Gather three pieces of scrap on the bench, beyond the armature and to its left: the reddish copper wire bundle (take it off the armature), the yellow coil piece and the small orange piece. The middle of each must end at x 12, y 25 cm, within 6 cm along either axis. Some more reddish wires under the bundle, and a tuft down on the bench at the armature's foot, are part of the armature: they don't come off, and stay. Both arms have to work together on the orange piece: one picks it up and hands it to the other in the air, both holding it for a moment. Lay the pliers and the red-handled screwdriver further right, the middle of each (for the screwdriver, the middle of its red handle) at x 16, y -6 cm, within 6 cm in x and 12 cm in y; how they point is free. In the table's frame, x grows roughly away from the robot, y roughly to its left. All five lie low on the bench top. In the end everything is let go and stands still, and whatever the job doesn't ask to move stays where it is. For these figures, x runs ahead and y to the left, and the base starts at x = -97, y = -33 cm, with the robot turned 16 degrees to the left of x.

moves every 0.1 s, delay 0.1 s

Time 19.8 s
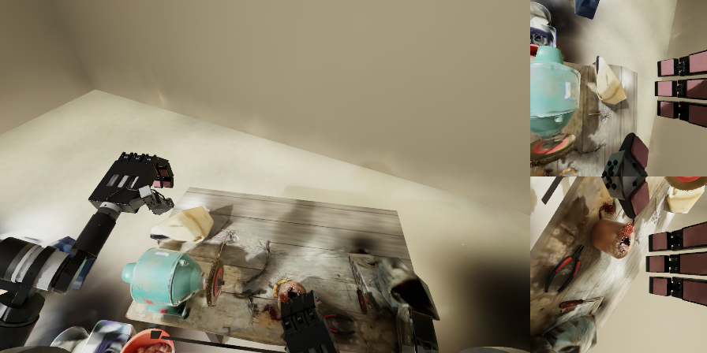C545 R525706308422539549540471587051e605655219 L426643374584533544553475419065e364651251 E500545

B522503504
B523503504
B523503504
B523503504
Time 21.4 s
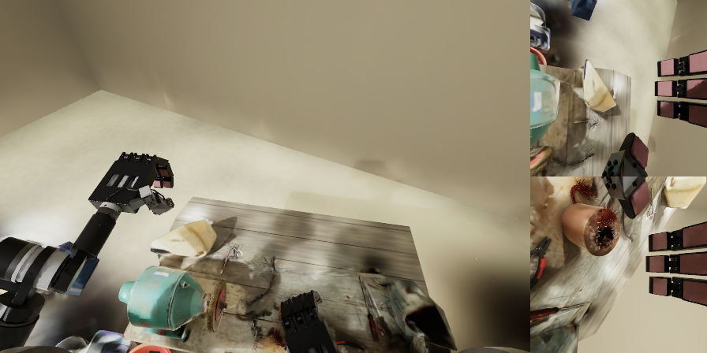C545 R524706305423539550541471586051e602655215 L427644373585533542551475418065e362651251 E500545

hold
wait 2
R499504500501500501517
R498508499502500501517
R497508500503500501500
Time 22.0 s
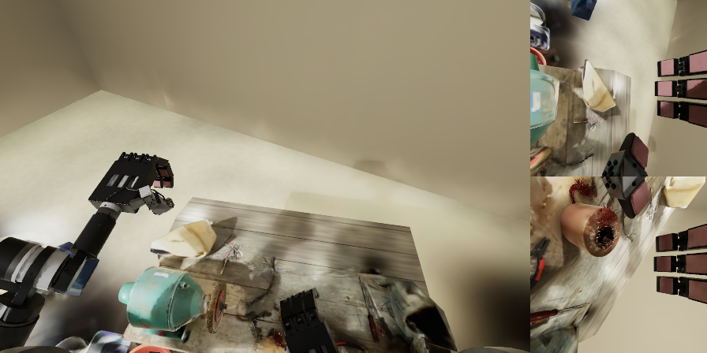C545 R524708304423538551542470586068e599655216 L427644373585533542551475418065e362651251 E500545

R498507500
R498506500502500500500
R498506500502500501500
R498505500502500501500
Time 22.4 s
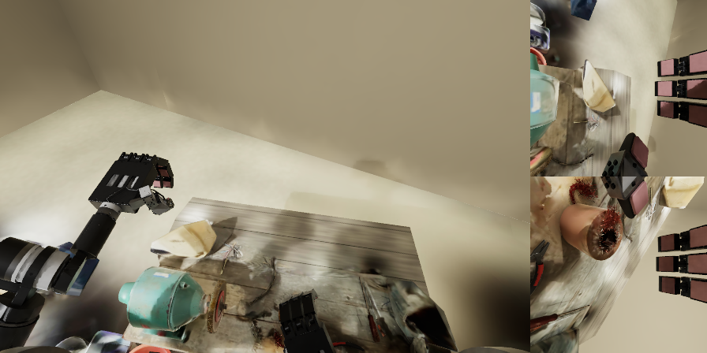C545 R524711304422535552542468585067e591654222 L427644373585533542551475418065e362651251 E500545

R498504500
R498504500501500500500
R499504500502500501500
R498503501e477497516
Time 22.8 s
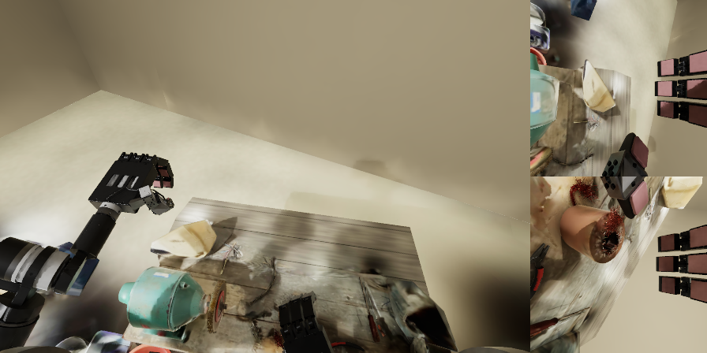C545 R523712304422533553543466584067e583653227 L427644372584533542551475418065e362652251 E500545

R499505500e476493516 Le501502500
R501505501499501501500e483499508
R500503501501501501500e490502497
R494501499
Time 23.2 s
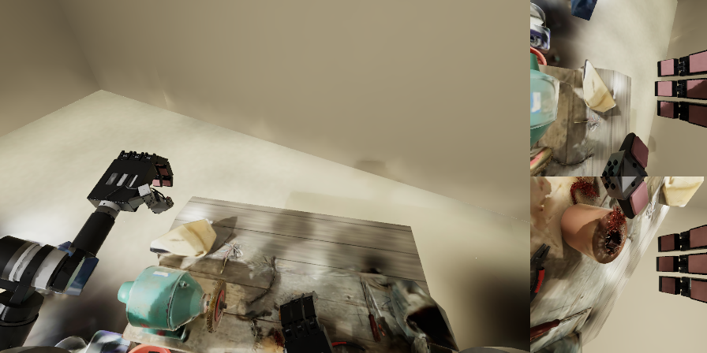C545 R523712304422532554543465583067e578651231 L427642373585533542551475418065e362651252 E500545

R498503500
R500503500501500501500
R499503500
R499504500501500500500
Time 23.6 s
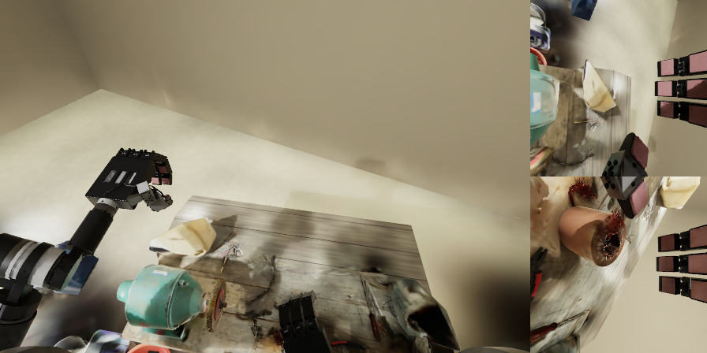C545 R523712303421531553542465584067e578652230 L427641370584533543552475418065e363652250 E500545

R499502499 L500498500
R499503500501500500500 L500498500
R500503500 L500497499
R500503500501499501500
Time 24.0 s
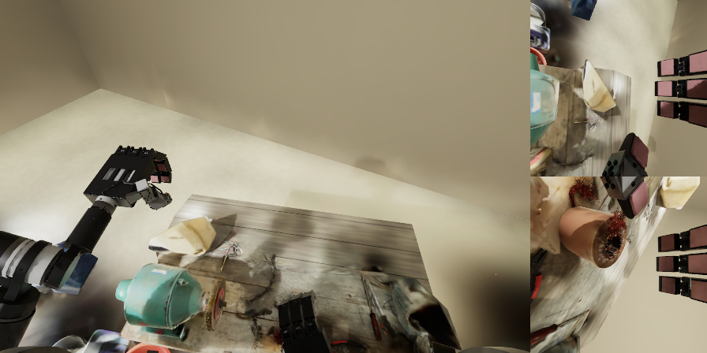C545 R521714303421530553542464583067e577655230 L425642370584533544552475418065e361655251 E500545

R499503500
R500503500
hold
hold
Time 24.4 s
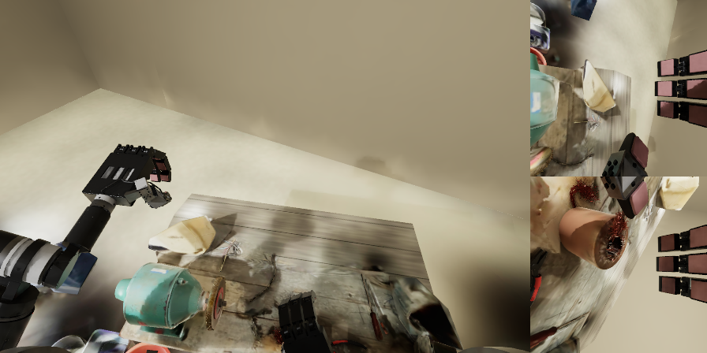C544 R522711306420529553542463583067e577652233 L426638374584533543551475418065e362651256 E500545

hold
hold
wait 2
R503505501495500498500
R506511502491500496500
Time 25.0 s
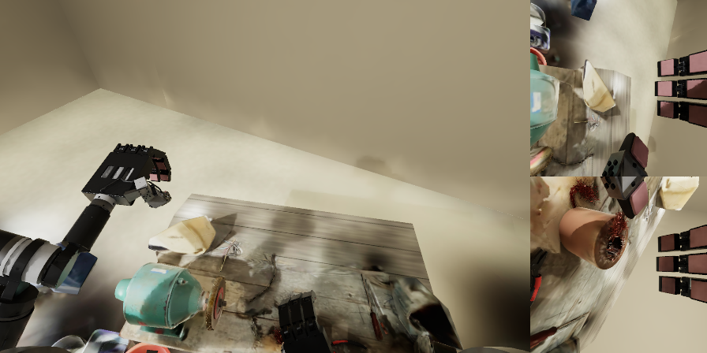C544 R522712306421532552541466584067e576650234 L426638374584532543551475418065e362650256 E500545

R507509502490500495500
R505505501494500497500e511490496
R499504502e533507479 L500504500e503495493
R499508496e528515487 L500505500
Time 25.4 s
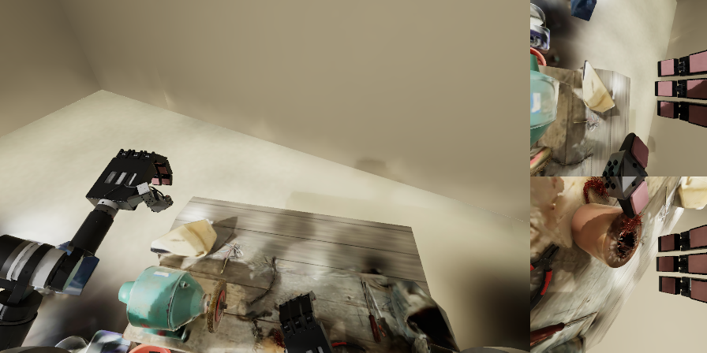C545 R523720305422540548540472587067e575650233 L427641372584533542551475418065e362652253 E500545

R505513500 L501506501
R500513500 L500505500
R500510500 L500503500
R500507500
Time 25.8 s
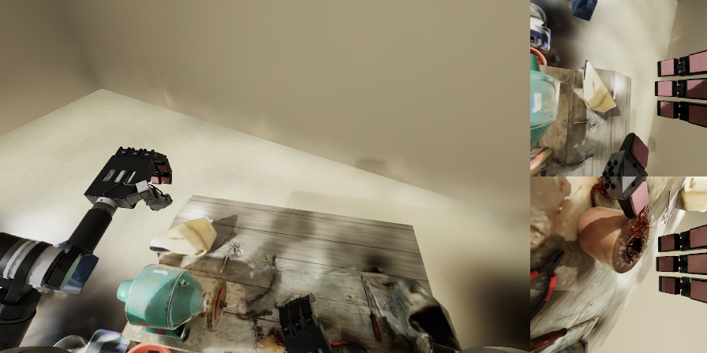C545 R524726303422540548539472588067e580656230 L425644370584533544552475418065e362655250 E500545

R500504500 L500498500
R500505500 L500497500
R500502500500500500488 L500497500
R500501500500500500488
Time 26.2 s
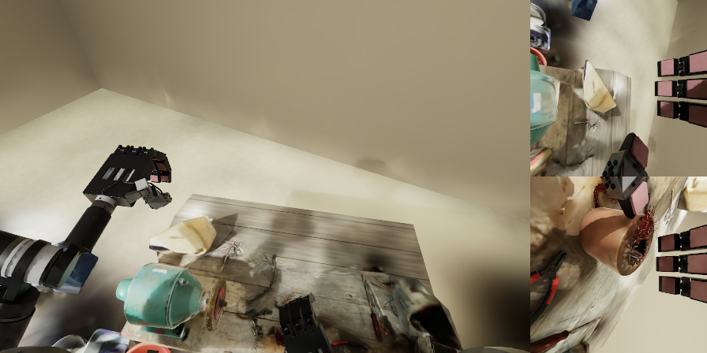C545 R523725303422540548539472587054e579655230 L425642370584533544552475418065e362654251 E500545

R500501500500500500493 L500498500
R500501500500500499491
R500500500500500500492
R500500500500500500492
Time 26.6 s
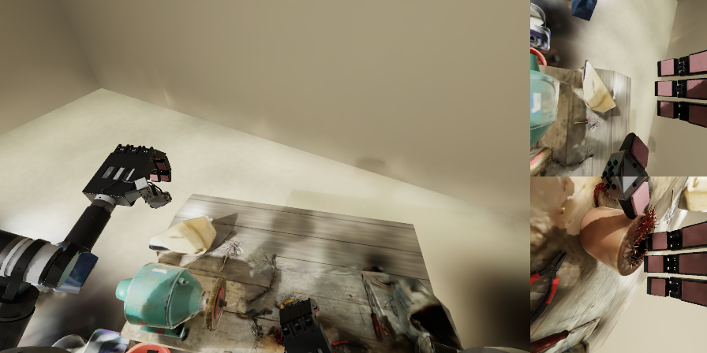C545 R523725303422540548539472588037e579655230 L425641370584533544552475418065e362654251 E500545

R500501499500500499493
R500500500500500500491
R500500500500500500492
R500500500500500500492
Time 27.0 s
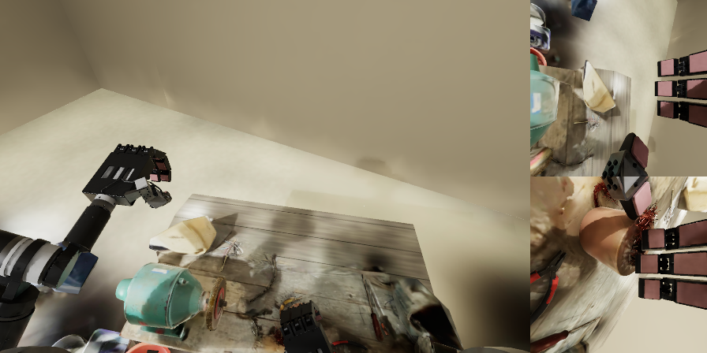C545 R523725303422540548539471587019e580656230 L425641370584533544552475418065e362654252 E500545

R500500500500500500493
R500501500500500500492
hold
hold
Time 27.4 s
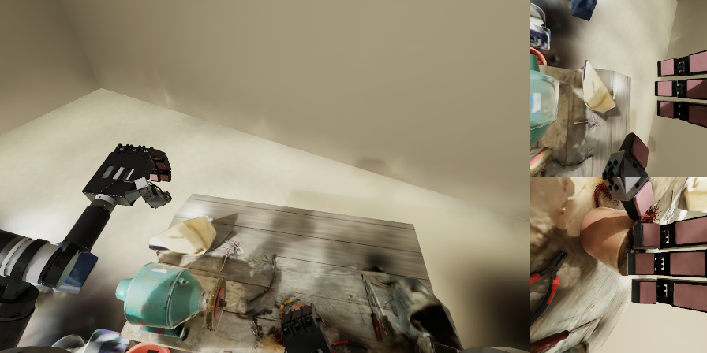C545 R524725303422540548539472588012e581656229 L425641370584533544552475418065e361654252 E500545

R500496500
R500493500
R502492501
R503489504
